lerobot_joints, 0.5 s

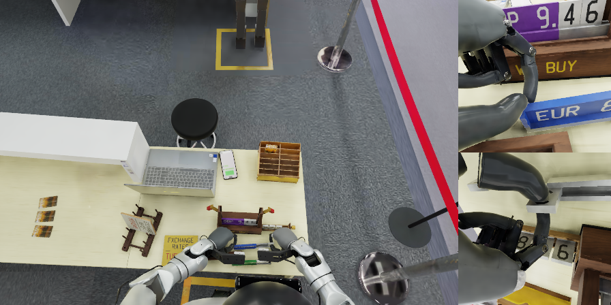R joints -17 -17 35 -72 60 20 -3, 349 -127 34, -4 34 -94, 99 11 0, 6, tips 64 101 103, 63 113 139, 46 91 76, 21 106 83, 1 113 79. L joints -29 5 -65 -49 -35 10 -4, 331 33 45, -9 -43 -90, -94 33 -7, 0, tips 58 -117 75, 55 -127 120, 32 -104 59, 13 -114 66, -8 -116 61. Camera 71 36 1385, 47 3 -88, 6 -100 0
{"right_j1.pos": -16.6, "right_j2.pos": -17.1, "right_j3.pos": 35.3, "right_j4.pos": -72.4, "right_j5.pos": 59.9, "right_j6.pos": 20.4, "right_j7.pos": -2.9, "right_grip.pos": 6, "right_thumb_x.pos": 64.0, "right_thumb_y.pos": 100.8, "right_thumb_z.pos": 102.7, "right_index_x.pos": 62.7, "right_index_y.pos": 112.9, "right_index_z.pos": 139.0, "right_middle_x.pos": 45.8, "right_middle_y.pos": 90.6, "right_middle_z.pos": 75.6, "right_ring_x.pos": 20.7, "right_ring_y.pos": 105.8, "right_ring_z.pos": 83.2, "right_little_x.pos": 1.1, "right_little_y.pos": 113.3, "right_little_z.pos": 78.8, "left_j1.pos": -28.9, "left_j2.pos": 4.9, "left_j3.pos": -65.3, "left_j4.pos": -48.8, "left_j5.pos": -34.6, "left_j6.pos": 10.3, "left_j7.pos": -3.8, "left_grip.pos": 0, "left_thumb_x.pos": 58.0, "left_thumb_y.pos": -116.9, "left_thumb_z.pos": 74.8, "left_index_x.pos": 54.8, "left_index_y.pos": -127.3, "left_index_z.pos": 120.0, "left_middle_x.pos": 31.9, "left_middle_y.pos": -103.6, "left_middle_z.pos": 59.1, "left_ring_x.pos": 12.9, "left_ring_y.pos": -113.7, "left_ring_z.pos": 66.1, "left_little_x.pos": -8.3, "left_little_y.pos": -115.6, "left_little_z.pos": 61.1}

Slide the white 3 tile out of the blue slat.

{"right_j1.pos": -15.5, "right_j2.pos": -21.4, "right_j3.pos": 32.9, "right_j4.pos": -79.5, "right_j5.pos": 57.5, "right_j6.pos": 25.3, "right_j7.pos": -2.9, "right_grip.pos": 0, "right_thumb_x.pos": 64.0, "right_thumb_y.pos": 100.8, "right_thumb_z.pos": 102.8, "right_index_x.pos": 62.9, "right_index_y.pos": 113.5, "right_index_z.pos": 139.3, "right_middle_x.pos": 45.8, "right_middle_y.pos": 90.6, "right_middle_z.pos": 75.6, "right_ring_x.pos": 20.7, "right_ring_y.pos": 105.8, "right_ring_z.pos": 83.2, "right_little_x.pos": 1.1, "right_little_y.pos": 113.3, "right_little_z.pos": 78.8, "left_j1.pos": -28.9, "left_j2.pos": 4.9, "left_j3.pos": -65.3, "left_j4.pos": -48.8, "left_j5.pos": -34.6, "left_j6.pos": 10.3, "left_j7.pos": -3.8, "left_grip.pos": 0, "left_thumb_x.pos": 58.0, "left_thumb_y.pos": -116.9, "left_thumb_z.pos": 75.0, "left_index_x.pos": 54.7, "left_index_y.pos": -126.5, "left_index_z.pos": 119.6, "left_middle_x.pos": 31.9, "left_middle_y.pos": -103.6, "left_middle_z.pos": 59.1, "left_ring_x.pos": 12.9, "left_ring_y.pos": -113.7, "left_ring_z.pos": 66.1, "left_little_x.pos": -8.3, "left_little_y.pos": -115.6, "left_little_z.pos": 61.1}
